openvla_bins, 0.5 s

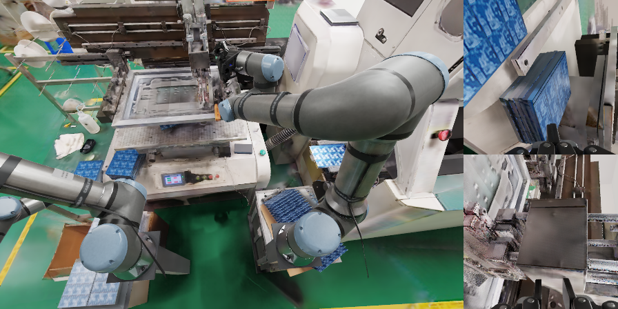R -77 -406 769, -69 -43 58, -17 -69 -70, 24. L -726 128 905, 45 -39 80, 24 -81 -53, 0. Camera 998, 2 -56 -83

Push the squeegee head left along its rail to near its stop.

119 129 127 128 128 128 70 128 128 128 128 128 128 0
